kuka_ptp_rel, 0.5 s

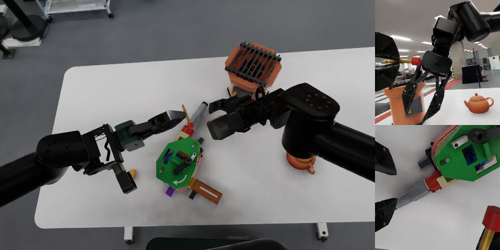R joints -62 -38 79 -97 6 19 45, 525 -7 93, 28 50 -82, 78 38 50, 39. L joints -72 62 -104 -97 -40 -15 39, 476 77 223, 41 -91 2, 16 5 -99, 6. Camera 155 -3 854, 42 9 -90, 3 -100 -9

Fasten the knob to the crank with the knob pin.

R: GRIP(39.9)
L: PTP_REL {A1 0.70, A2 -2.70, A3 -1.37, A4 -1.55, A5 3.38, A6 5.20, A7 1.87}
L: GRIP(0.0)
